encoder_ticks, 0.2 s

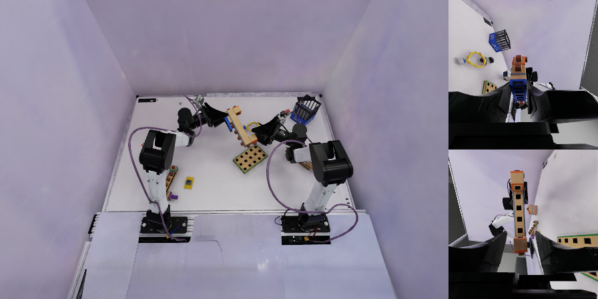R joints 7 105 41 69 -55 84, 369 -99 180, 47 88 3, 16 -5 -99, 68. L joints -14 122 68 63 50 -86, 454 35 199, 43 -90 10, -21 1 98, 31. Camera -178 27 953, 51 1 -86, 0 -100 -2
2131,3244,2510,2829,1428,3002,68,1887,3437,2823,2761,2619,1065,31

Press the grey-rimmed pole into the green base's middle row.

2170,3297,2565,2882,1481,3030,68,1890,3437,2821,2788,2620,1055,0
